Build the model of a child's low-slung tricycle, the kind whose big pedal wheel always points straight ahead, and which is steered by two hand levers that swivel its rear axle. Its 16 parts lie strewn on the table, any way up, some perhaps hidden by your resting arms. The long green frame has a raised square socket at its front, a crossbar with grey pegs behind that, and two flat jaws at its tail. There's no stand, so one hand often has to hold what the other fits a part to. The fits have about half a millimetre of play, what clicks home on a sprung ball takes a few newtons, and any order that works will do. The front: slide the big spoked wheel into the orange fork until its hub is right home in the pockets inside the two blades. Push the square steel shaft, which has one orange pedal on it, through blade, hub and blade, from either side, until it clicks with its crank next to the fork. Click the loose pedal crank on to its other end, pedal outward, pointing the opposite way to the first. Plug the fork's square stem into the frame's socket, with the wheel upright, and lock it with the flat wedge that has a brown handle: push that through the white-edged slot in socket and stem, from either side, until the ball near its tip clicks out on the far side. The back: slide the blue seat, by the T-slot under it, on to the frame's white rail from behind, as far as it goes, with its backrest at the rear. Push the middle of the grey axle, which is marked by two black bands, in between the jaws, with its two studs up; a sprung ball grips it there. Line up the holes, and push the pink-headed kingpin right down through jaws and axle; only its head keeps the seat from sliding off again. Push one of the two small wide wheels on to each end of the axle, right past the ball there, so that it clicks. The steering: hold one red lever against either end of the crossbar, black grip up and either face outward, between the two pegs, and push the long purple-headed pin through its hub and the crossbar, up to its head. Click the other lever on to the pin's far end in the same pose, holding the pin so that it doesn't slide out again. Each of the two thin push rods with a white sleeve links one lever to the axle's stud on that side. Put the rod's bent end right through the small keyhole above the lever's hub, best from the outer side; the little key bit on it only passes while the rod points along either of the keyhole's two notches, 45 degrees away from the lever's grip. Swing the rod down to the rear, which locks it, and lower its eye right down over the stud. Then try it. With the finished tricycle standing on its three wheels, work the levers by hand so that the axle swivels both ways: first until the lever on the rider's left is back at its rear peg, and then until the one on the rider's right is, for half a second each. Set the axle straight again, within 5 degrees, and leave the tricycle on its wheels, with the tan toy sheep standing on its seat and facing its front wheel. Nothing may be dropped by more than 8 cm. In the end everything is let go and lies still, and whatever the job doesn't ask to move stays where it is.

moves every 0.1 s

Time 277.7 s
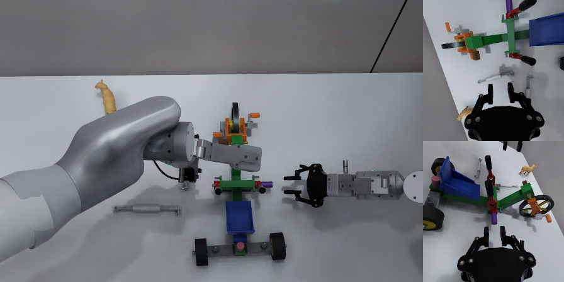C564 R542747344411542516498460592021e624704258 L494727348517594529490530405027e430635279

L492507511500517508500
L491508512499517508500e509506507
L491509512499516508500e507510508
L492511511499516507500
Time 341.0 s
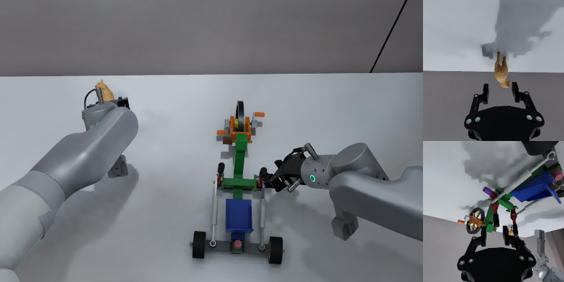C564 R533727344462585537428498430031e620645279 L443745392485576564403500476043e426665282

L496502505499497500500
L498502504
L501501503
hold
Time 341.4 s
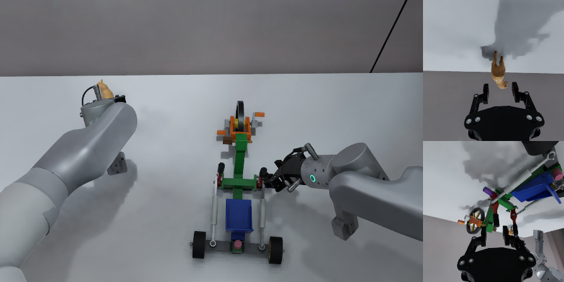C564 R533727344462585537428498430031e620645279 L441745394483576563403500474043e428666283

hold
hold
hold
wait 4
L499504503
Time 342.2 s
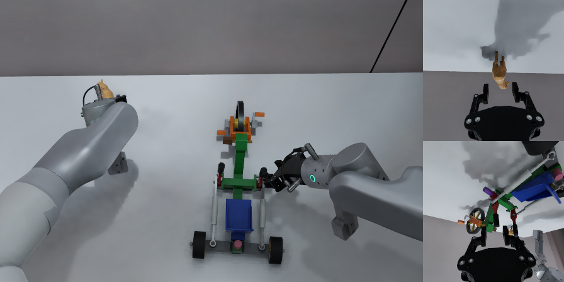C564 R533727344462585537428498430031e620645279 L442746394484576563403500474043e429666283

L498508507
L497514510
L496517512
L496516510
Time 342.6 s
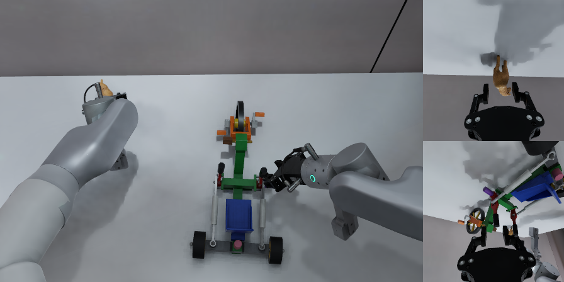C564 R533727344462585537428498430031e620645279 L441751398484576563403501474043e434670286

L497512508
L498508505
L498506503
L498504502501500501474
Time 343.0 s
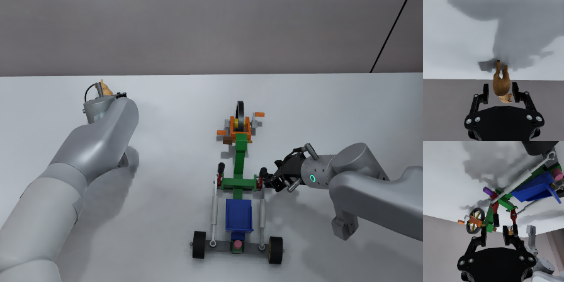C564 R533727344462585537428498430031e620645279 L440753401484576563403501474039e438672287

L499502501501500501474
L500501500500500501467
L500501500500500500473
L500501500500500500473
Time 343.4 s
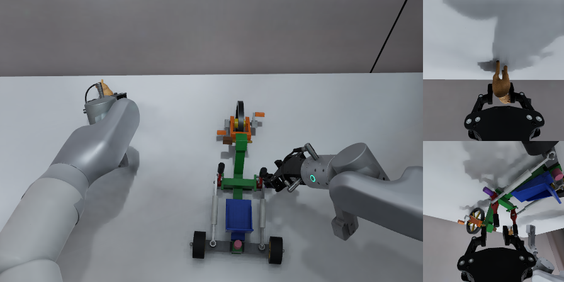C564 R533727344462585537428498430031e620645279 L440754401483576563403500474028e438673287

L499501500500500500473
hold
L499496499
L499492499
L499484500
L498477502
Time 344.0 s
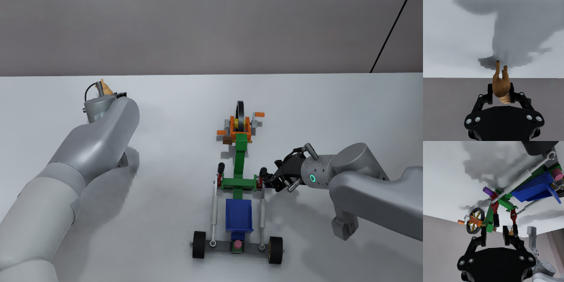C564 R533727344462585537428498430031e620645279 L440751400483576563403500474028e437671287

L499478503
L499482502
L498490501
L498495502
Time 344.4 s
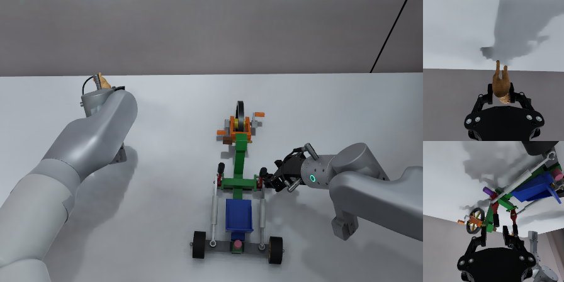C564 R533727344462585537428498430031e620645279 L440746400483576563403500474028e435668286

L498497501
L499497501
L500498501
L499497501
L499498501
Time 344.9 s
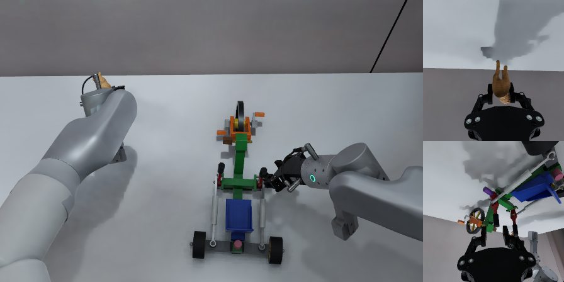C564 R533727344462585537428498430031e620645279 L440746401483576563403500474028e435668286

hold
hold
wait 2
L504498493
L507495485500502500490
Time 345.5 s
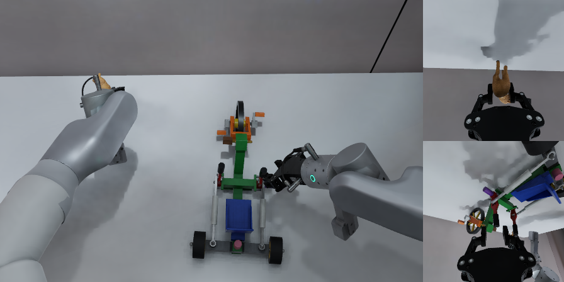C564 R533727344462585537428498430031e620645279 L441745399484576563403500475028e432667285

L513492477500503500490
L513490471500503500490
L515491473500503500490
L514491473500503500490
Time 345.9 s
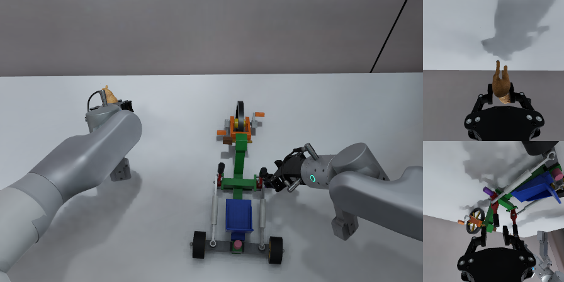C564 R533727344462585537428498430031e620645279 L446742388485576563402499478028e423663280

L517491471500504500490
L517492471500503500490
L518492472500503500490
L519492471500504500490
